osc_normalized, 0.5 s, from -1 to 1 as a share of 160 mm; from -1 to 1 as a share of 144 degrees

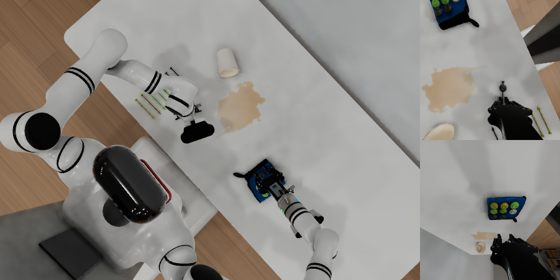R 293 -206 92, 14 68 -72, -98 20 0, 29. L 269 101 16, 0 1 -100, -89 46 0, 11. Camera 197 -74 1321, 5 5 -100, 69 -72 0

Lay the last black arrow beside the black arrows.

[0.000, 0.000, 0.000, 0.000, 0.000, 0.000, 0.11, 0.002, -0.001, -0.030, 0.000, -0.001, 0.000, 1.00]
